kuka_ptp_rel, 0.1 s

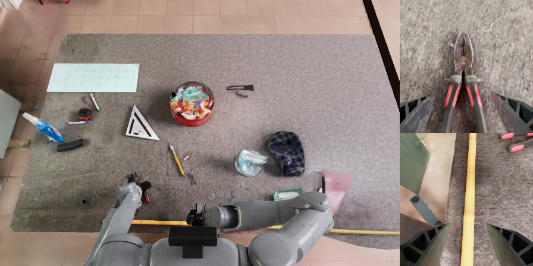R joints -42 -42 -20 -127 36 37 -3, 124 40 64, -2 58 -82, 100 3 0, 43. L joints 116 -57 -85 -119 -84 45 62, 285 285 24, 32 12 -94, 35 -94 0, 67. Camera 62 -18 1253, 38 1 -92, 1 -100 -1

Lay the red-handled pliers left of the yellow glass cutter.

R: GRIP(44.2)
L: PTP_REL {A1 -0.15, A2 0.03, A3 0.35, A4 0.55, A5 0.52, A6 -0.32, A7 -0.60}
L: GRIP(66.2)
